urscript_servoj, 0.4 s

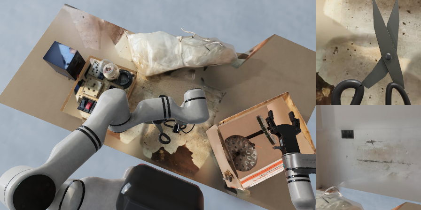R joints -9 121 -56 -104 -102 -61 119, 427 -311 244, 92 29 -26, 30 -95 -1, 64. L joints -81 -121 116 49 129 94 -337, 313 4 76, -1 9 -100, 100 8 0, 37. Camera 124 11 973, 26 10 -96, 35 -94 0
servoj([-0.1495, 2.1044, -0.9808, -1.8137, -1.7837, -1.0650, 2.0686]) # right
rq_move(0) # right
servoj([-1.4162, -2.1155, 2.0203, 0.8634, 2.2541, 1.6490, -5.8732]) # left
rq_move(107) # left

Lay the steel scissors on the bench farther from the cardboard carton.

servoj([-1.3591, -1.8647, 1.9706, 1.2843, 2.0846, 1.9302, -5.9403]) # left
rq_move(255) # left
